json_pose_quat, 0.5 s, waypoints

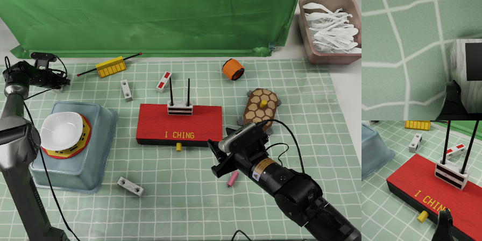R 255 -110 260, 69 51 -51, 60 -80 0, 50. L 584 451 18, 50 -6 -86, -12 -99 0, 26. Camera 6 -30 848, 45 2 -89, 2 -100 -2
{"right": {"position": [0.255, -0.110, 0.260], "rotation": [0.157, -0.826, -0.273, -0.468], "gripper": 0.050}, "left": {"position": [0.584, 0.451, 0.018], "rotation": [0.017, 0.964, -0.059, 0.260], "gripper": 0.026}}

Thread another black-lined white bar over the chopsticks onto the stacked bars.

{"right": {"position": [0.255, -0.110, 0.259], "rotation": [0.158, -0.825, -0.273, -0.470], "gripper": 0.052}, "left": {"position": [0.595, 0.431, 0.078], "rotation": [-0.015, 0.948, -0.117, 0.297], "gripper": 0.000}}
